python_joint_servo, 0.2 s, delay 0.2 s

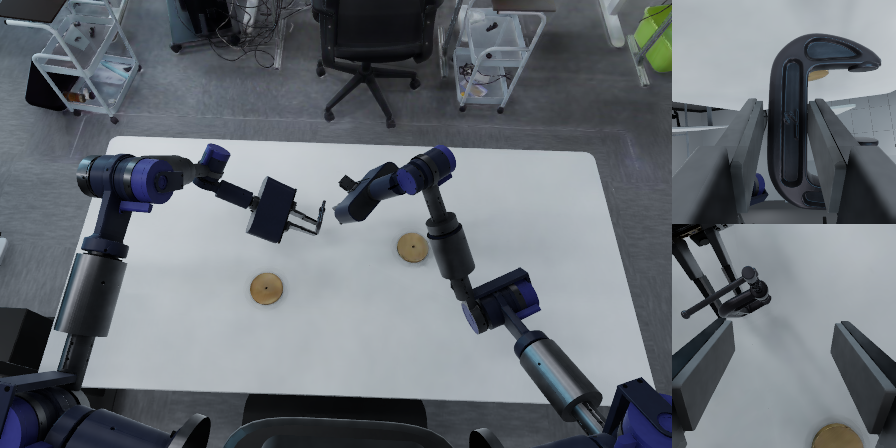R joints 149 -94 -101 -75 21 103 -16, 566 7 239, 31 38 -87, 81 -59 3, 51. L joints -14 81 -104 66 -63 57 -38, 549 88 112, -13 -87 -48, 97 -20 11, 23. Camera 17 15 1236, 44 1 -90, 5 -100 1
right.servo_j([2.607, -1.644, -1.769, -1.301, 0.372, 1.806, -0.288])
right.gripper.move(0.051)
left.servo_j([-0.238, 1.422, -1.809, 1.159, -1.100, 0.990, -0.672])
left.gripper.move(0.023)

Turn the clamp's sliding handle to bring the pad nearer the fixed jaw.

right.servo_j([2.611, -1.662, -1.753, -1.286, 0.352, 1.801, -0.308])
right.gripper.move(0.050)
left.gripper.move(0.000)
